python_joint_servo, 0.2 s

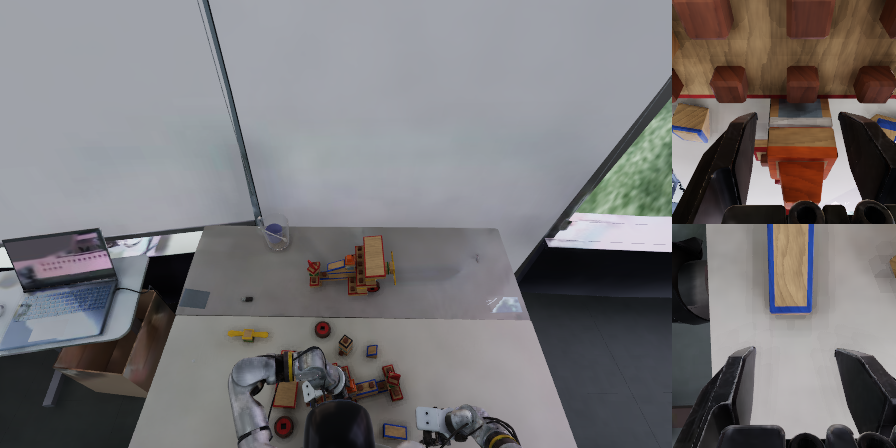R joints -79 -121 124 -24 29 -21 42, 113 -216 51, 5 49 -87, 99 -11 -1, 43. L joints -93 38 -78 -15 79 -64 -10, 217 -22 76, 5 -36 -93, 98 19 -2, 45. Camera -67 -1 1086, 65 -1 -76, -3 -100 -2
right.servo_j([-1.381, -2.103, 2.158, -0.426, 0.501, -0.375, 0.724])
right.gripper.move(0.043)
left.servo_j([-1.628, 0.668, -1.355, -0.270, 1.372, -1.113, -0.171])
left.gripper.move(0.045)

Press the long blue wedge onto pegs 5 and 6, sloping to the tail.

right.servo_j([-1.390, -2.044, 2.139, -0.638, 0.514, -0.146, 0.601])
right.gripper.move(0.050)
left.servo_j([-1.796, 0.745, -1.287, -0.263, 1.189, -1.212, -0.147])
left.gripper.move(0.046)
